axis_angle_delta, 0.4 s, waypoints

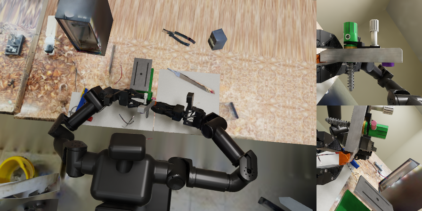R 338 -81 176, 19 97 -16, 71 -25 -66, 28. L 340 -58 227, -13 -98 16, -82 2 -57, 26. Camera -20 -146 1445, 28 3 -96, 13 -99 0

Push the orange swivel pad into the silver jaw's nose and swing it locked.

right position: -0.2 0.1 0.6; rotation: 0.14 0.97 -0.20 13.4; gripper: 0.0
left position: 0.0 0.0 0.0; rotation: 0.18 -0.68 -0.71 0.1; gripper: 0.0
